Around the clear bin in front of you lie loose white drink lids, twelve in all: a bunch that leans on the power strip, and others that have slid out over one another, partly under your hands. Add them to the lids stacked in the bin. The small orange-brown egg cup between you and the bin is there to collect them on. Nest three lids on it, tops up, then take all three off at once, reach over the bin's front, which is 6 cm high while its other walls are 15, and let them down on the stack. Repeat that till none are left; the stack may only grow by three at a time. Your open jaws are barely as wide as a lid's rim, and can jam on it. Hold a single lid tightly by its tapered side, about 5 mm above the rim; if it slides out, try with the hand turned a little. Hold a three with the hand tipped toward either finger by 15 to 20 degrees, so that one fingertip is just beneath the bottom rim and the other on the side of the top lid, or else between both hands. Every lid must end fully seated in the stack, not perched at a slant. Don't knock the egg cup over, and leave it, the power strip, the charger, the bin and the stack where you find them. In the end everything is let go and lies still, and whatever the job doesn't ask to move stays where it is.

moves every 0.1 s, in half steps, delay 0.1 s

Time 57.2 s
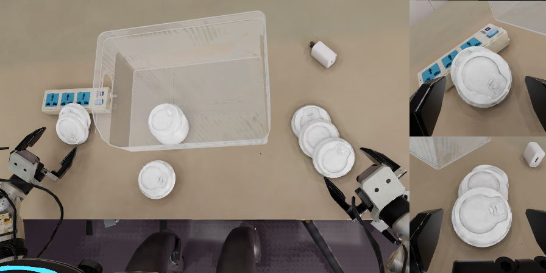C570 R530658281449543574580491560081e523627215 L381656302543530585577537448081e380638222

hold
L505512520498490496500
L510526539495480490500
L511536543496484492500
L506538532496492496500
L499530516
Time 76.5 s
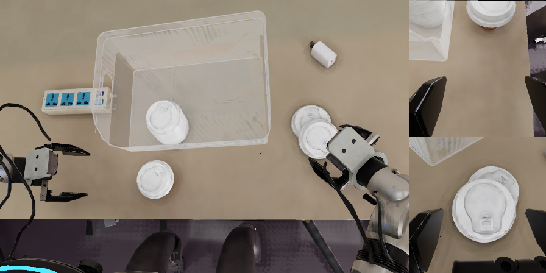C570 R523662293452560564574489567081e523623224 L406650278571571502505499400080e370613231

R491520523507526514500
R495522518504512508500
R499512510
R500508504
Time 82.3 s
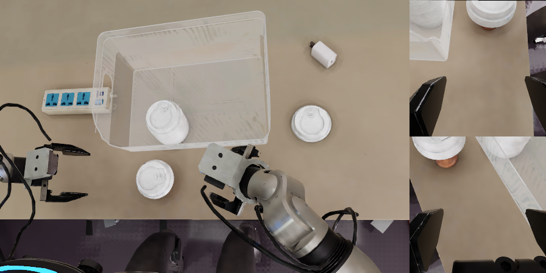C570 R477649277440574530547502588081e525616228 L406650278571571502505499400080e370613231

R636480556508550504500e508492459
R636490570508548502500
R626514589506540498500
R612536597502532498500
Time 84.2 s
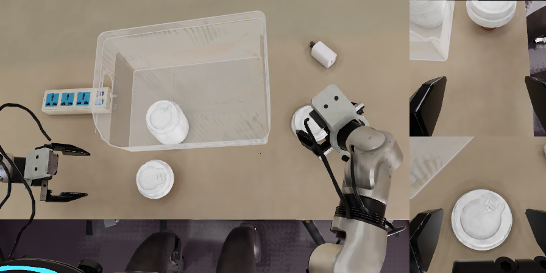C570 R519661306457572555579500561081e519620240 L406650278571571502505499400080e370613231

R498548498485486489500
R500544496490490493500
R504538494494496494500
R506526492
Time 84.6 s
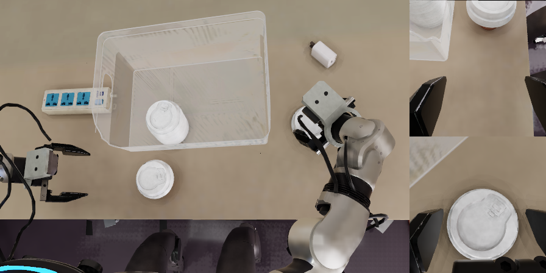C570 R518667307457577548574500567081e513619248 L406650278571571502505499400080e370613231

R502512496
R500504498498498498495
R496502500498498500495
R496502500498498500492
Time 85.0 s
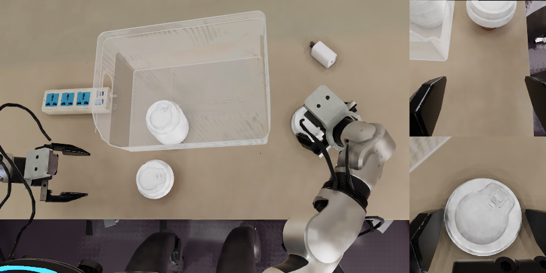C570 R519669306458577547575500567079e512619249 L406650278571571502505499400080e370613231

R496502500498498500492
R498502500498498498492
R498500500500498500492
R498470500500496500492
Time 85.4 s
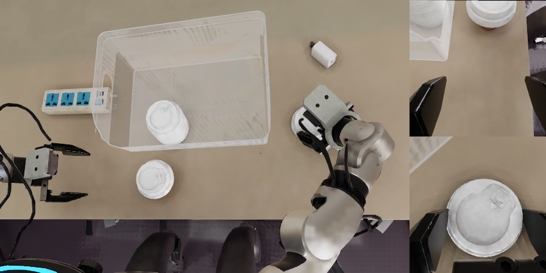C570 R519669306458578546574500567071e512618249 L406650278571571502505499400080e370613231

R498440500500494500495
R489414481502490504495e564490432
R472404462507488510506
R448410433515486519500
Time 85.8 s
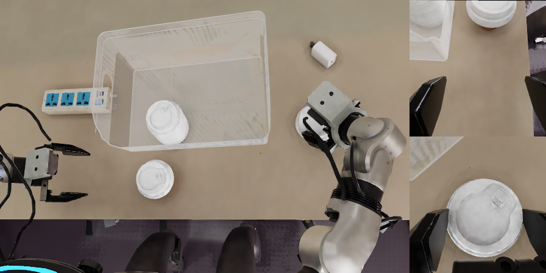C570 R520661303458579544571500570070e518617242 L406650278571571502505499400080e370613231

R433420414522486525500
R418424403526484527500
R410414409530484526500
R389418424527478518500
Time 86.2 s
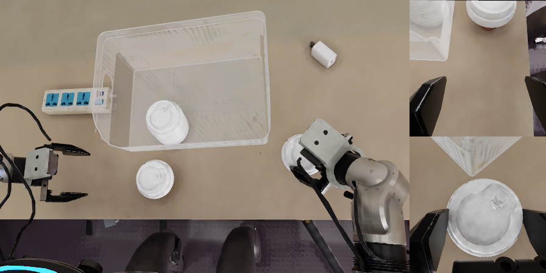C570 R511654284446573542566505575070e527614221 L406650278571571502505499400080e370613231

R368420442527472512500
R348442467520464503500
R344470479510464493500
R343498493497464486500
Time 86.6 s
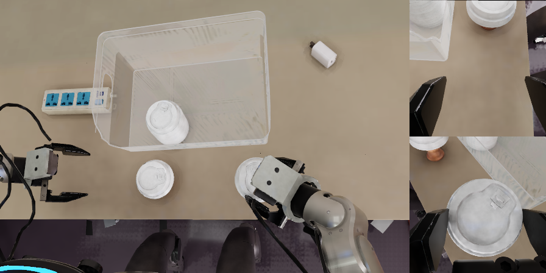C570 R487643274434564540551499586070e528609213 L406650278571571502505499400080e370613231

R349530487481466481500
R379548485475472479500
R409556481473480478500
R443542491481490481500
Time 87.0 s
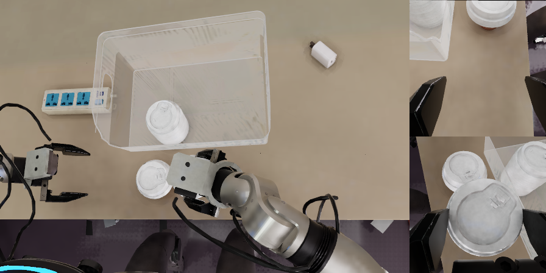C570 R460643274432570523529496596070e523614236 L406650278571571502505499400080e370613231

R452526501487492487500
R468516506491496490500
R470510508496496494500
R487504509
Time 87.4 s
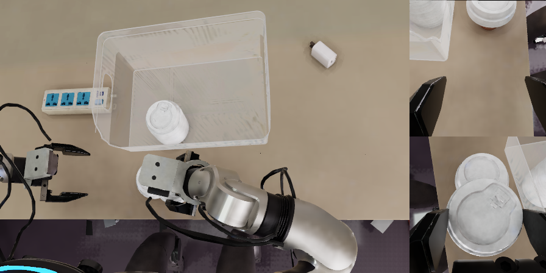C570 R451647273437576513521501598070e514617247 L406650278571571502505499400080e370613231

R494500508
R501496510
R501494510
R501494510
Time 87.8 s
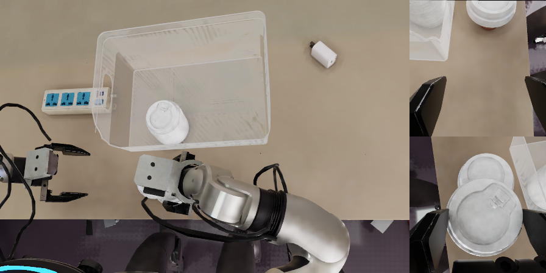C570 R449648273438577511520502598070e513617249 L406650278571571502505499400080e370613231

R499494510
R498494508
R498494508
R500496504
hold
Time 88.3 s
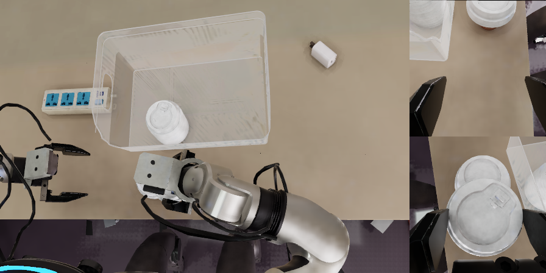C570 R449648274437577513521501598070e513617249 L406650278571571502505499400080e370613231

hold
hold
hold
R476502505
R453502511
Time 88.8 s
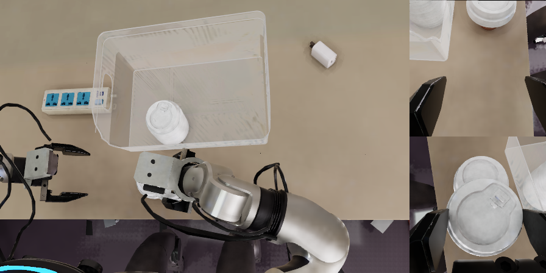C570 R449648274437577513522501598070e511618250 L406650278571571502505499400080e370613231

R435510516
R437520516500502494500
R461532510
R487540509
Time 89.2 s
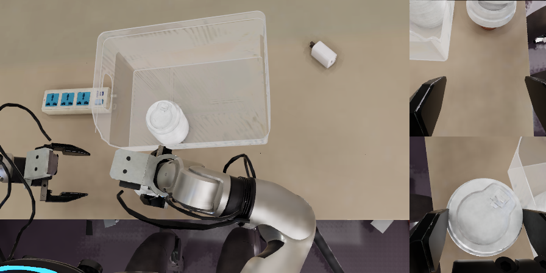C570 R437648276436576513520501598070e503620255 L406650278571571502505499400080e370613231

R502538506
R500532502e510502493
R502520500500500500514e510498497
R502510498500500500513
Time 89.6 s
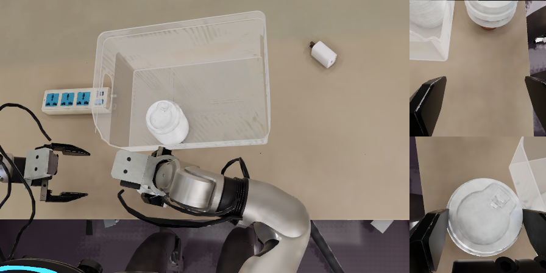C570 R437654278438577515522499598072e501622255 L406650278571571502505499400080e370613231

R498502494498498502509
R498502494
R515492487486500499500
R535484484474502498500
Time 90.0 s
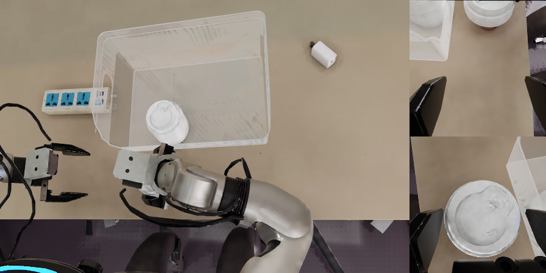C570 R437655278438577515522499597081e502621255 L406650278571571502505499400080e370613231

R545488485456506497500
R541498490444510497500
R529506490448510499500
R524508493460508498500
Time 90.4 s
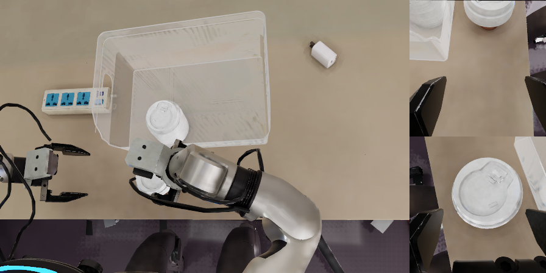C570 R444653276440580498527522594081e504618255 L406650278571571502505499400080e370613231

R514506493476502499500
R506502496488500499500
hold
hold
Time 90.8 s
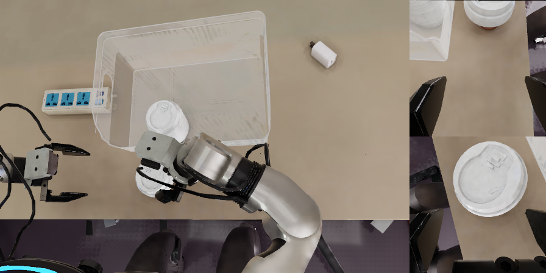C570 R446654275440579488529535589081e504616256 L406650278571571502505499400080e370613231

hold
hold
hold
hold
hold
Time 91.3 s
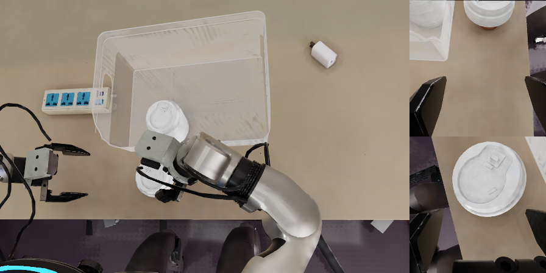C570 R446654275440579488529535589081e504616256 L406650278571571502505499400080e370613231

R484510505
R469520512
R463522516
R471516520
R475510516
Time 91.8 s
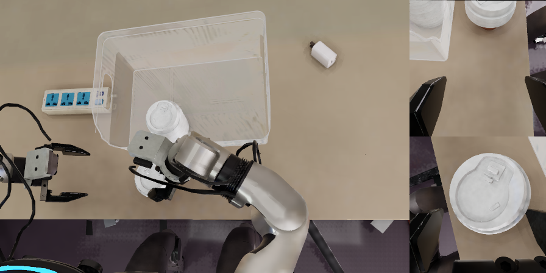C570 R441657276440579486528537589081e500617258 L406650278571571502505499400080e370613231

R473506516
R483504511
R494502508
R500500506504502500495
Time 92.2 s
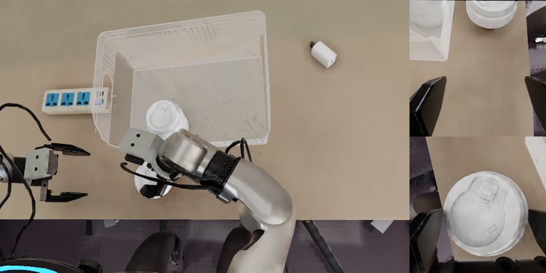C570 R437658278440579487528537589081e496617259 L406650278571571502505499400080e370613231

R500500504504502500495
R500500504504500500492
R500498502502500502492
R500498502500500502492
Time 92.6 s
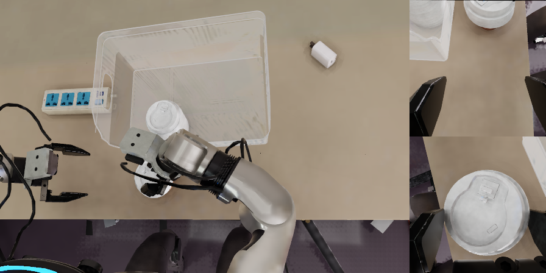C570 R437658278440579488529535589077e496618259 L406650278571571502505499400080e370613231

R500498502502500500492
R502476504502502500506
R504454508
R522440533500512500500
